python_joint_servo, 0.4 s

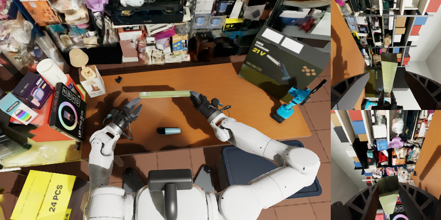R joints -3 -22 -27 -111 171 -9 26, 523 -112 267, 79 61 1, 0 0 -100, 26. L joints 96 -68 -97 -119 -129 30 26, 484 144 263, 79 -61 0, 0 0 100, 71. Camera -28 1 1153, 47 1 -88, -1 -100 -2
right.servo_j([-0.046, -0.376, -0.469, -1.940, 2.982, -0.154, 0.458])
right.gripper.move(0.026)
left.servo_j([1.684, -1.179, -1.701, -2.073, -2.256, 0.527, 0.454])
left.gripper.move(0.071)

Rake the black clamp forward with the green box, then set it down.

right.gripper.move(0.000)
left.servo_j([1.505, -1.229, -1.577, -1.948, -2.170, 0.487, 0.452])
left.gripper.move(0.052)
